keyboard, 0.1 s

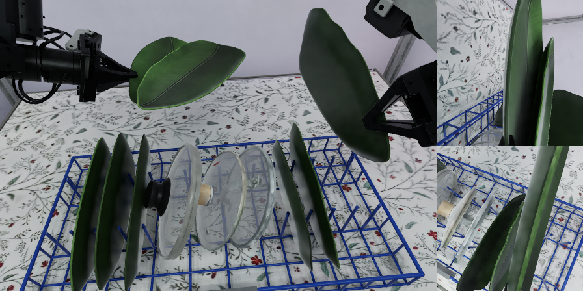R 173 215 236, -40 79 46, 85 13 52, 3. L -178 279 454, 85 39 35, 40 -92 4, 2. Camera 486, -3 73 69, 100 3 0

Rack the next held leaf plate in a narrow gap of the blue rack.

R> d1 f2 s3 k1 e1 j1 x3 L> x2
